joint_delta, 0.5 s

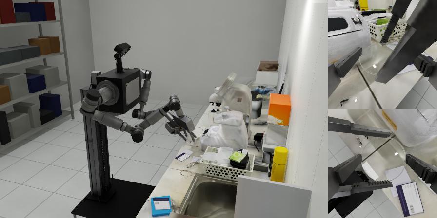R joints 152 -109 -94 -67 9 109 -27, 578 -45 78, 26 32 -91, 76 -65 -2, 72. L joints -83 -110 139 -103 23 38 -4, 578 -42 75, 74 -62 -26, -64 -77 1, 71. Torso joints 631. Base. Head 0 33. Camera 943 -1674 877, -30 89 -34, 95 31 0

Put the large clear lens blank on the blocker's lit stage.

R500499500499498500500513 L500500500500500500500495 B500500500 E500500
